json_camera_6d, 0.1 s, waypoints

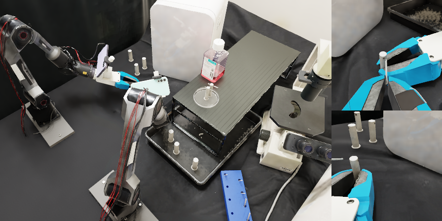R -78 -105 1207, -15 -48 86, 99 -13 10, 11. L -129 -121 1169, 89 22 41, 9 79 -61, 3. Camera 904, 0 -62 -79
{"right": {"position": [-0.078, -0.105, 1.207], "rotation": [-0.064, -0.867, -0.495, 0.986, -0.132, 0.103], "gripper": 0.011}, "left": {"position": [-0.129, -0.121, 1.169], "rotation": [0.453, -0.573, -0.683, 0.085, 0.790, -0.607], "gripper": 0.003}}

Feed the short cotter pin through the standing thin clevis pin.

{"right": {"position": [-0.078, -0.105, 1.206], "rotation": [-0.072, -0.862, -0.502, 0.984, -0.144, 0.107], "gripper": 0.000}, "left": {"position": [-0.129, -0.119, 1.171], "rotation": [0.449, -0.575, -0.684, 0.087, 0.790, -0.607], "gripper": 0.000}}
